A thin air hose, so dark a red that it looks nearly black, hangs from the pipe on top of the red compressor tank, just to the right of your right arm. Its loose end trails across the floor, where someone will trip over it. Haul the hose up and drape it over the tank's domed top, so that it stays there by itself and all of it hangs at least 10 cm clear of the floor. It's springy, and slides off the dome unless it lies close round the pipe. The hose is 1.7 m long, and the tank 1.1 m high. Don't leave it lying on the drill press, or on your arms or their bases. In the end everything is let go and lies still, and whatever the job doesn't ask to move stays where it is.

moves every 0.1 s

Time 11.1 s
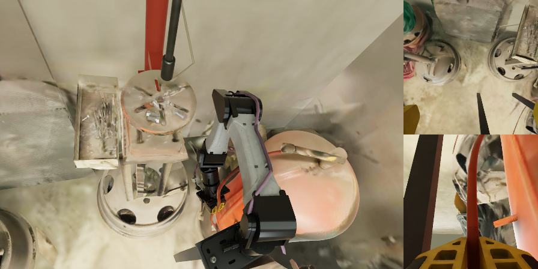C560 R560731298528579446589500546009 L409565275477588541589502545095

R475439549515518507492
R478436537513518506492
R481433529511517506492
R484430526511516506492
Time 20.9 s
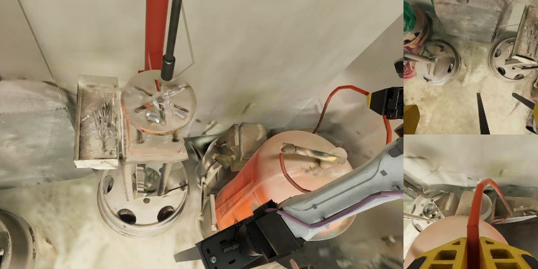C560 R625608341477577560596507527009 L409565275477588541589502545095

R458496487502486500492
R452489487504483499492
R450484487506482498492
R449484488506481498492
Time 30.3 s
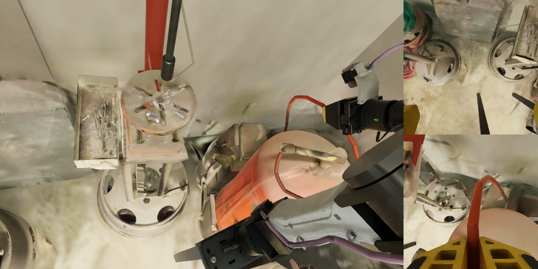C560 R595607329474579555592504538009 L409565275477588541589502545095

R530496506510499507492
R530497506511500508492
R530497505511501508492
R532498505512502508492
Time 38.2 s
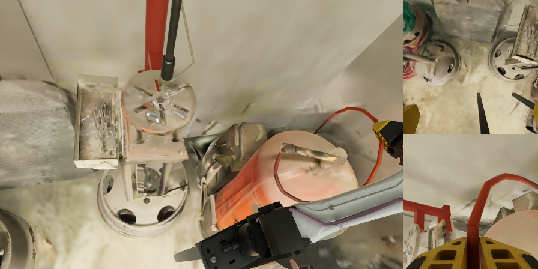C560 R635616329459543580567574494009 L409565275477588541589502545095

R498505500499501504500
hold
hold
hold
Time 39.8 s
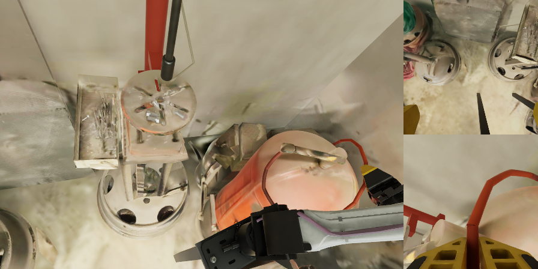C560 R632632306474527593569573498009 L409565275477588541589502545095

R485524477502500494492
R485527475501499494492
R484530473500499493492
R484526479499498494492
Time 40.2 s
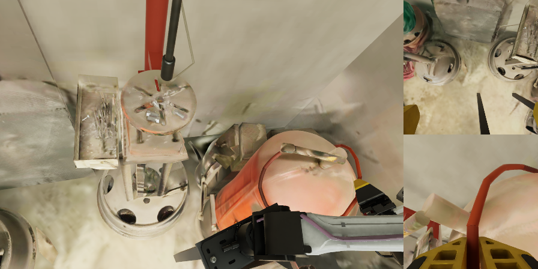C560 R630638299480524595570571497009 L409565275477588541589502545095

R481529476497497495492
R480530475496496494492
R480527480496495495492
R478528479495495496492
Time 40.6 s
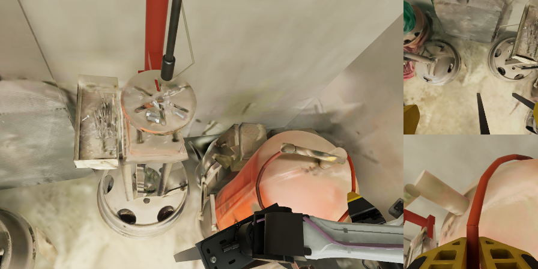C560 R628643293486523596572569494009 L409565275477588541589502545095

R479527481495494495492
R478527481495494496492
R480524485495494497492
R479522487494493497492
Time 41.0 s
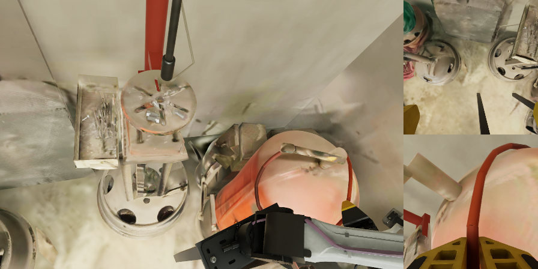C560 R626647288489524596573568492009 L409565275477588541589502545095

R480520488494492497492
R480520488494492497492
R480520488495493498492
R480520489495492499492
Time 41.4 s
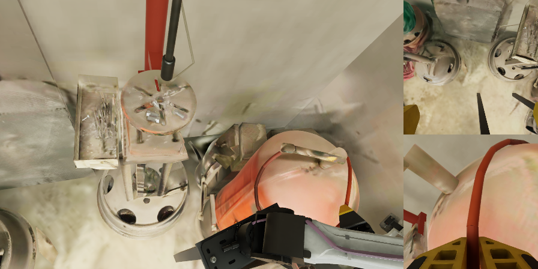C560 R625649286491525596574566490009 L409565275477588541589502545095

R479520490495492499492
R479519490495492499492
R480518491494492499492
R481516493494491499492
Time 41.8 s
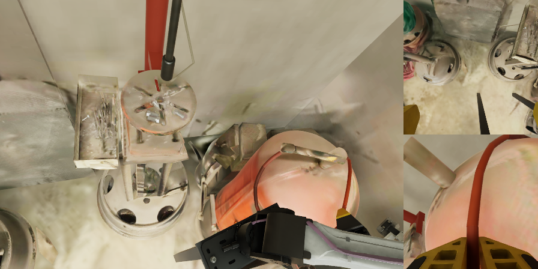C560 R625651284492525597575566489009 L409565275477588541589502545095

R481515495495491499492
R482514496495491500492
R482514496495491500492
R482514496495491500492
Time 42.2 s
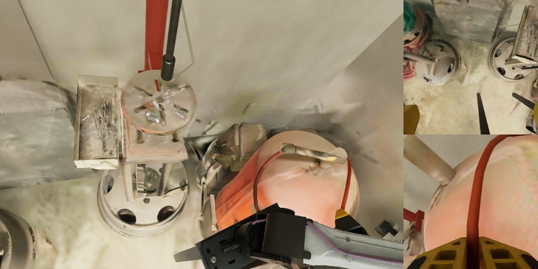C560 R624652284491525596575565490009 L409565275477588541589502545095

R484512496495492500492
R486510496496493500492
R490507497496494500492
R493505498497496501492
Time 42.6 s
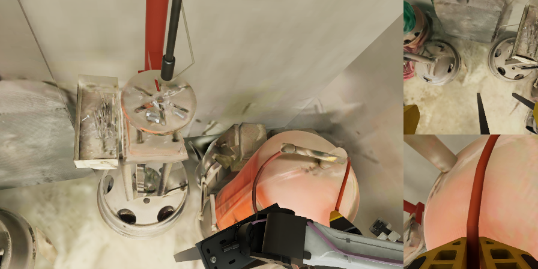C560 R621654283487528595576564492009 L409565275477588541589502545095

R495503499498497501492
R497501500
hold
hold
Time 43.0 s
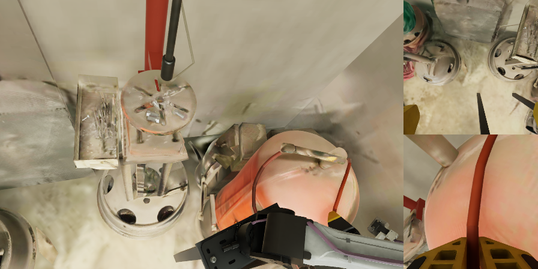C560 R620654283485529594576564492009 L409565275477588541589502545095

hold
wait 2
R500499500500500501509
R500499500
hold
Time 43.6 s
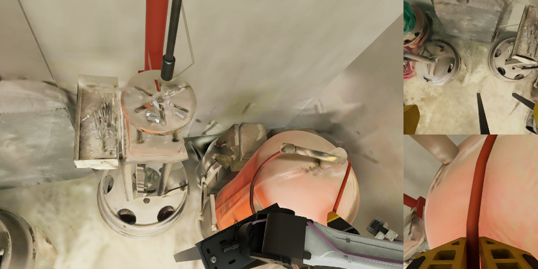C560 R620655283484530594576565493010 L409565275477588541589502545095

R501499501
R502498501
R503498501
R503498502
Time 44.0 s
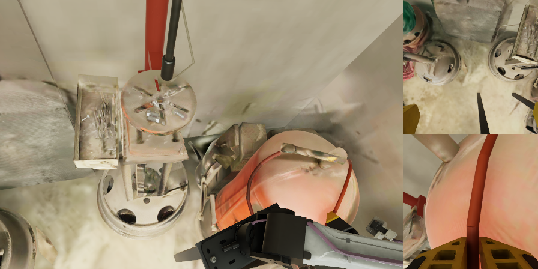C560 R619655282483530594576565493010 L409565275477588541589502545095

R503498501
R502498501
R502498501
R502498501
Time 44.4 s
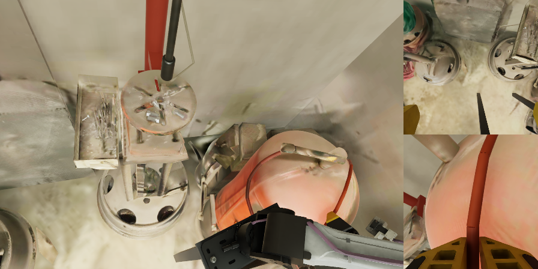C560 R619655282483530594576565493010 L409565275477588541589502545095

R502498501
R502499500
R501499500
hold
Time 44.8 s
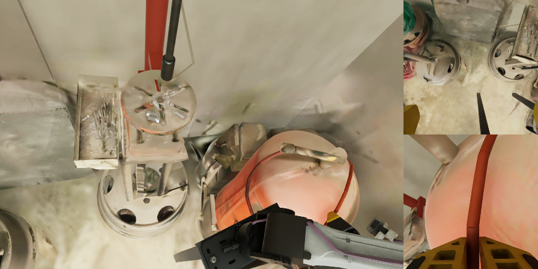C560 R620655283484530594576565492010 L409565275477588541589502545095

hold
hold
hold
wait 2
R500499500500500500490
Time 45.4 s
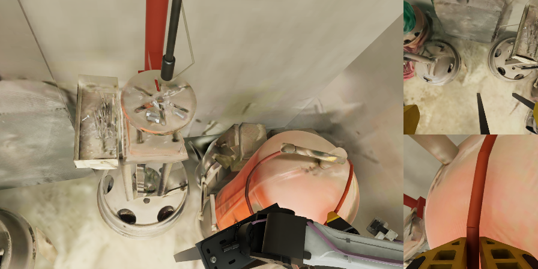C560 R620655283484530594576565492009 L409565275477588541589502545095

hold
R500499500500500500493
R500499500500500500495
R500500500500500500495
R504486508496497499492
R507472515492493498492
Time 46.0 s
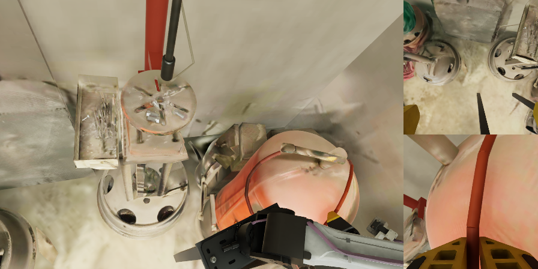C560 R620654283483530594575566492009 L409565275477588541589502545095

R511458520489490496492
R515451522486488493492
R513451521485489494492
R511453520485489496492
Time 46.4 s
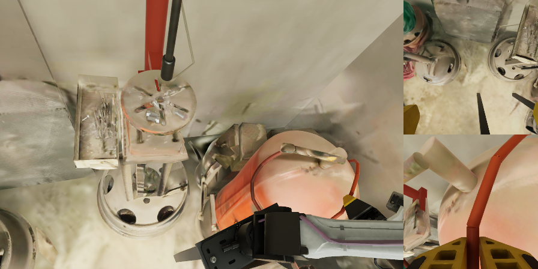C560 R624640291474542587580560495009 L409565275477588541589502545095

R509453521485490495492
R507452523485490494492
R503449526485490492492
R502448529486490490492
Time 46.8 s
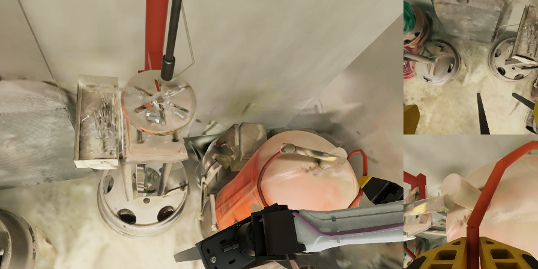C560 R626627300466556576584555497009 L409565275477588541589502545095

R500449530486490489492
R498450530487491488492
R494456530489491488492
R491460530490491488492
